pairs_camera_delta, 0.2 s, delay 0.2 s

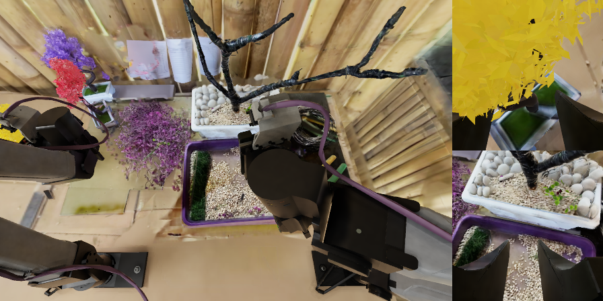R 49 -19 400, -25 -69 67, 96 -25 10, 30. L -523 -3 532, -98 -7 17, 15 -83 53, 65. Camera 547, -1 -42 -91

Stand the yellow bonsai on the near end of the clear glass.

R: position x=+0 y=+0 z=+0 grip=+1 | L: position x=-1 y=-9 z=+1 rotation rx=+0.2 ry=+0.4 rz=+0.7 grip=-1
